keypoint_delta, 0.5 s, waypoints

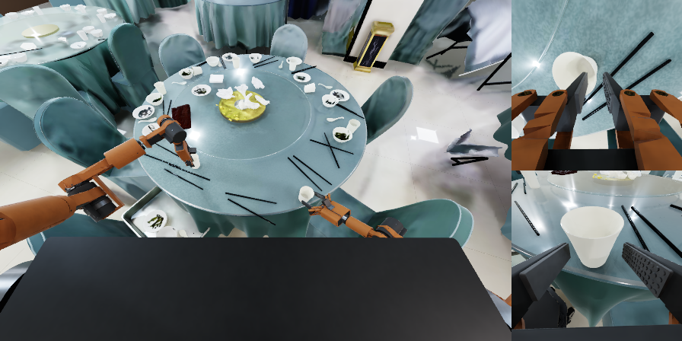R 263 785 346, -51 50 69, 80 -1 60, 71. L -330 749 525, -4 99 15, 28 16 -95, 23. Base. Camera 823, 1 84 54, 100 -1 0

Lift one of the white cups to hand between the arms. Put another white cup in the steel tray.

R496504506521500515479500484 L500500500493496522506503478 B500500500
